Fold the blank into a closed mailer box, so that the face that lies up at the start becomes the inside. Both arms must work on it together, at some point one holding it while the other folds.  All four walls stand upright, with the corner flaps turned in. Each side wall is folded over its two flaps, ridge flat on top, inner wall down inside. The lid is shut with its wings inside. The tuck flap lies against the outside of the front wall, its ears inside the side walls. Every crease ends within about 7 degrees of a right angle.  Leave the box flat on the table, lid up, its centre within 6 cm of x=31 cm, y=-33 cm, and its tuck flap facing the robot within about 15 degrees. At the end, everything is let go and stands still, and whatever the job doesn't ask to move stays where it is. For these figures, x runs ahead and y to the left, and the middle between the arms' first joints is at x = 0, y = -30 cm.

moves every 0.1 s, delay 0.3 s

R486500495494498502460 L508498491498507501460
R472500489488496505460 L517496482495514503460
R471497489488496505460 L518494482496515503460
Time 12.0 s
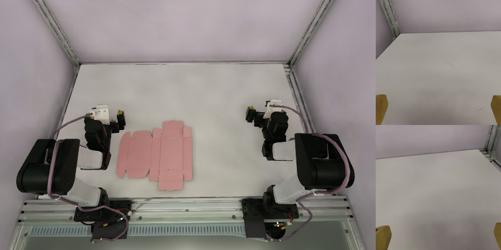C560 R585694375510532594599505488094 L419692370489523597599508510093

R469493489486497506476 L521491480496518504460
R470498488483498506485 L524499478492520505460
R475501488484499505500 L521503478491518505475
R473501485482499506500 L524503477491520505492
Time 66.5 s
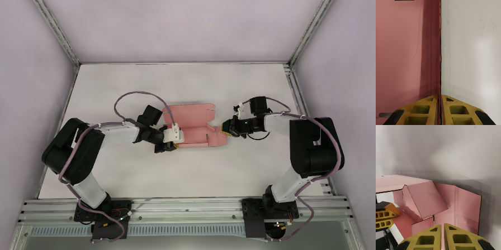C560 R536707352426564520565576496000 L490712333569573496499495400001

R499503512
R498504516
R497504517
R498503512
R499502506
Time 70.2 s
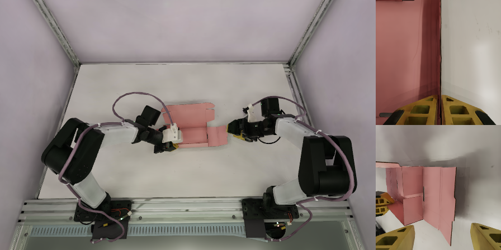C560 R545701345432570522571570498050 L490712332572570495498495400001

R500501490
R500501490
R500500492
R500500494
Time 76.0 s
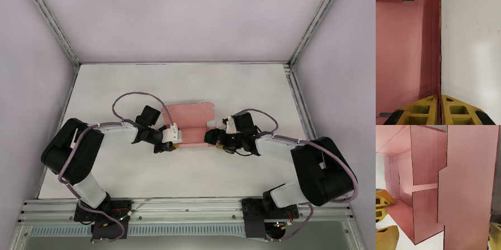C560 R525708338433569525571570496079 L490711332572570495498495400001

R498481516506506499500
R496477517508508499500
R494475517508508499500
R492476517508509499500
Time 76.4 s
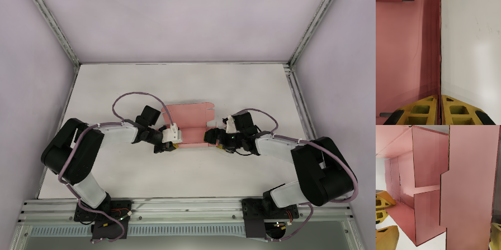C560 R525708338433569526571570495079 L490711332572570495498495400001

R491477518509509499500
R489478519509510500500
R488477521510510500500
R488477523511510501500
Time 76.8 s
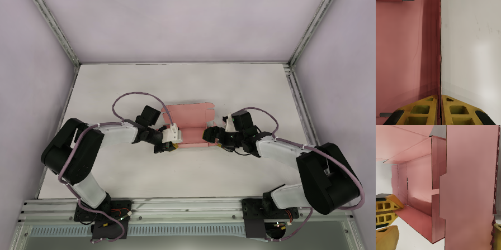C560 R523704339435569531571570496079 L490712332571570495498495400001

R488476525512509502500
R488474526512509503500
R488475525512508503500
R487475525512508503500
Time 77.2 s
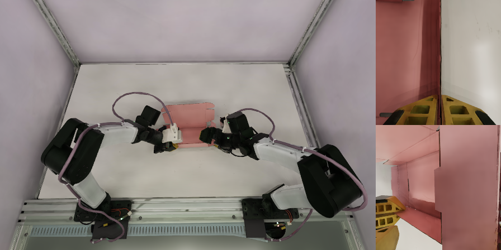C560 R521704338437570534573568494079 L490712332571570495498495400001

R488476524512507503500
R490477523511507503500
R492478523510506504500
R493478522509505504500
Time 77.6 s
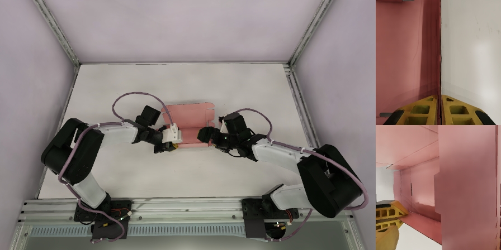C560 R519703339439570538573568493079 L490712332571570495498495400001

R493479521509505504500
R493479521509505503500
R494481518508504503500
R495486513506502502500
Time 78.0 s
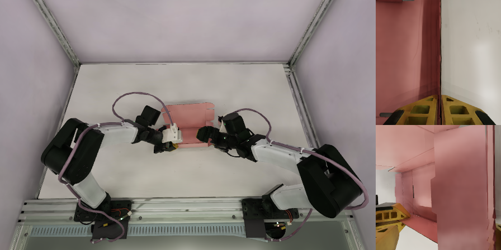C560 R518702341440569541573568493079 L490712332571570495498495400001

R498494506503501501500
hold
R500502498
R500503498
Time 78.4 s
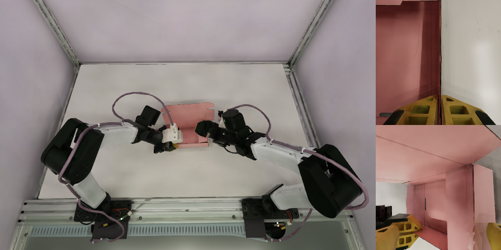C560 R517697346439563548571571496079 L490712332571570495498495400001

R500503498
R501503498
R501502498
R501503498
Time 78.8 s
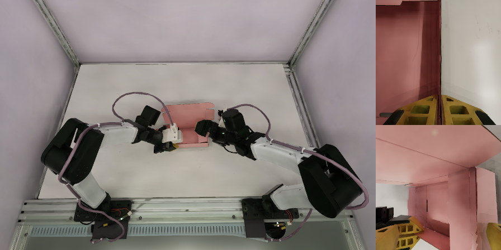C560 R516697346439563548571571496079 L490712332571570495498495400001

R501503498
R501502498
R501502498
R501502498
R501502498
R501502498
R501502498
R501502499
R501502498
R501502499
R501502499
R503508499499500498490 L500500500
R505515500499500495491 L501501500500500502500
R505514499499500495494
R506518499499499494484 L501501500500500503500
R508518500500499493484 L500501501500499503500
R508519500500499493492 L501501502500500503500
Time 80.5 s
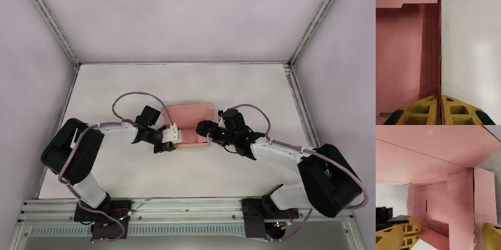C560 R517698346440564547571570496071 L490712332571570495498495400001

R505515499500499495500 L502499502
R506514500501499495489 L503499502501500503500
R507514501501500494489 L503499502
R508516501501500494493 L503500501501500503500
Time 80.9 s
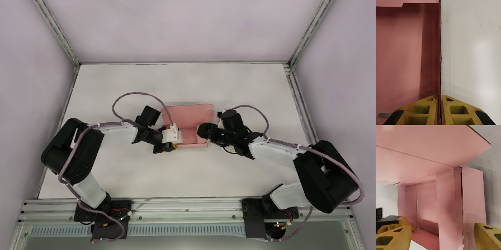C560 R517701346442567546574567496056 L489712332570572495499494400001

R506515501501499494500 L503499501
R506513501501499495500 L503499501
R506511501502500496500 L503499501
R505508502502500497500 L502499501
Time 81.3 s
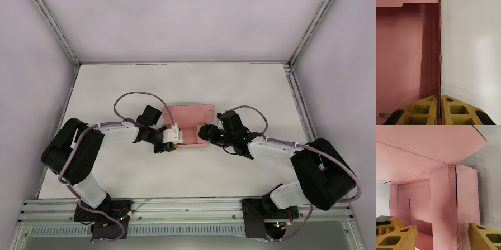C560 R518704346444569546576564496045 L489712333567574496499495400001

R505507502502500497500 L502499501
R504505503502500498500
R504505503
R503504502
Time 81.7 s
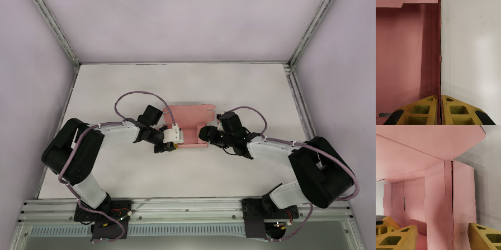C560 R519706345445570545578563496045 L490712333567574496499495400001

R503503502
R501500502
R500499502
hold
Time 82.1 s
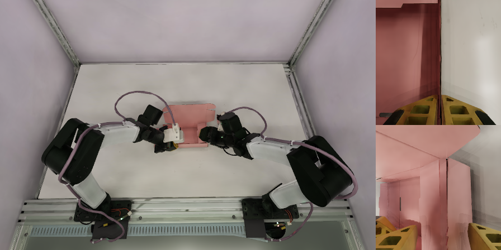C560 R520707345446571545579562497045 L490712333567574496499495400001

hold
hold
hold
R500501500501501493495
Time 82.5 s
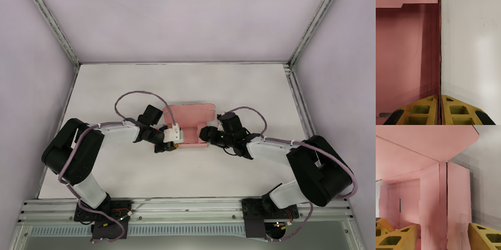C560 R520707346446570546579562498045 L490712333567574496499495400001

R500502501502501487495
R499503503503501482495
R497502503503501479495
R499501504504502477495
R501502503504502477495
R501501504504502477500
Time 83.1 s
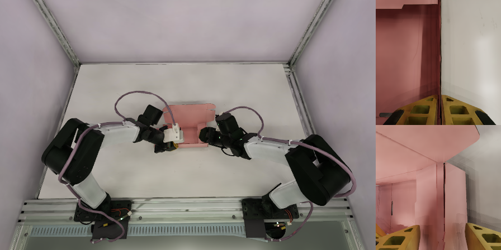C560 R520708347454574549585553498039 L490712333567574496499495400001

R501500504503502477500
R501499504504502476500
R501498503504502476500
R502498503504502476500
